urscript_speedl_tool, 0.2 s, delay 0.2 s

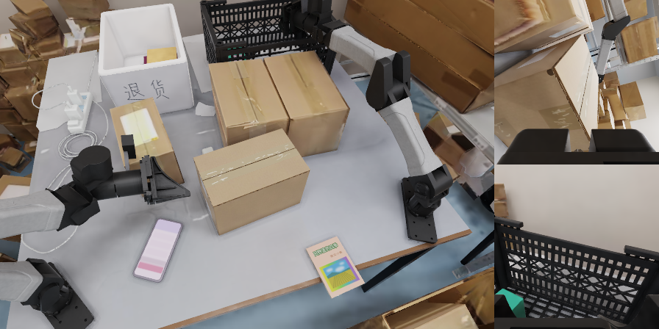R 140 556 1024, -48 17 86, 86 -12 50, 48. L -146 590 337, 93 21 29, 30 -92 -27, 0. Camera 766, 0 81 58, 100 0 0

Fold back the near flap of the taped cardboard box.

speedl(in_tool([0.120, 0.015, -0.021, -0.03, 0.26, -0.01]), a=5) # right
rq_move(88) # right
speedl(in_tool([0.000, 0.000, 0.000, 0.00, 0.00, 0.00]), a=5) # left
rq_move(255) # left
